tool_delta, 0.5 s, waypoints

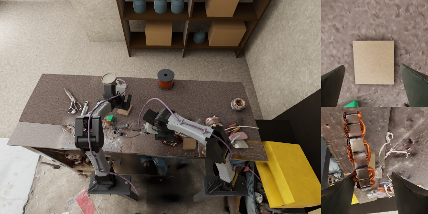R 51 874 380, 8 98 18, 7 -19 98, 56. L -263 920 616, 22 72 65, 94 2 -34, 87. Camera 995, -1 84 54, 100 2 0

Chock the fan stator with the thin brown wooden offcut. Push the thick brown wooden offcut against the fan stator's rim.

R513489499506505499499 L500500500500500500500
